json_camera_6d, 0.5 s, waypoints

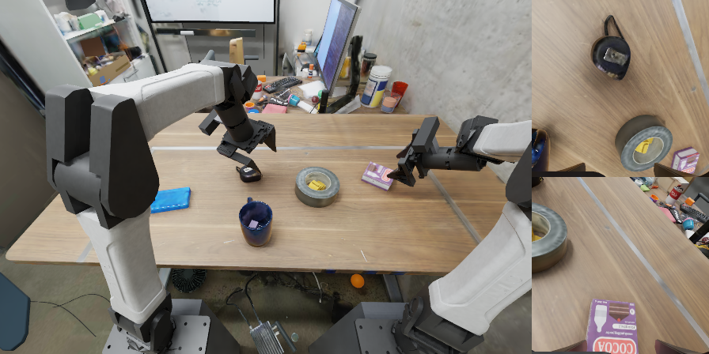R 398 -32 656, -55 -9 83, 55 -79 27, 74. L 1 -47 579, 25 48 84, 54 -79 29, 74. Camera 545, -1 -69 -73
{"right": {"position": [0.398, -0.032, 0.656], "rotation": [-0.633, -0.602, -0.486, 0.546, -0.793, 0.271], "gripper": 0.074}, "left": {"position": [0.001, -0.047, 0.579], "rotation": [-0.801, -0.387, 0.456, 0.544, -0.789, 0.287], "gripper": 0.074}}

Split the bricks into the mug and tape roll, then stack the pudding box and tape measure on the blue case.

{"right": {"position": [0.385, -0.022, 0.678], "rotation": [-0.627, -0.628, -0.461, 0.555, -0.775, 0.302], "gripper": 0.074}, "left": {"position": [0.001, -0.048, 0.579], "rotation": [-0.801, -0.388, 0.455, 0.544, -0.789, 0.285], "gripper": 0.074}}
